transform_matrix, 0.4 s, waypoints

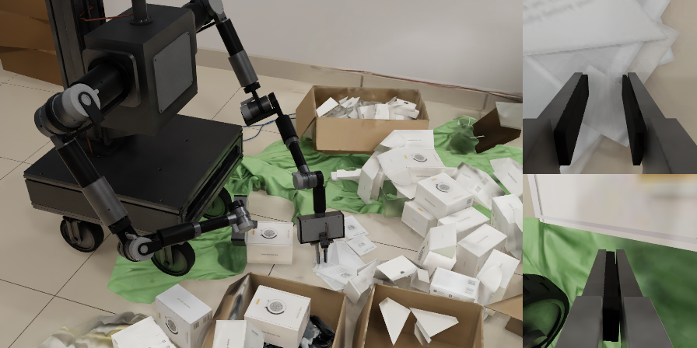R 276 53 70, -16 57 -81, 23 -77 -59, 0. L 564 52 21, 16 -24 -96, -85 -53 -1, 18. Camera 874 -1413 1387, -28 78 -56, 94 34 0
right matrix: 0.960 0.229 -0.161 0.276 0.279 -0.775 0.567 0.053 0.005 -0.589 -0.808 0.070; gripper: 0.000
left matrix: 0.500 -0.851 0.162 0.564 -0.816 -0.525 -0.242 0.052 0.291 -0.011 -0.957 0.021; gripper: 0.018

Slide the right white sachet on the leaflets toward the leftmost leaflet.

right matrix: 0.960 0.229 -0.160 0.276 0.280 -0.775 0.567 0.053 0.006 -0.589 -0.808 0.070
left matrix: 0.492 -0.858 0.146 0.561 -0.828 -0.513 -0.226 0.054 0.269 -0.009 -0.963 0.020
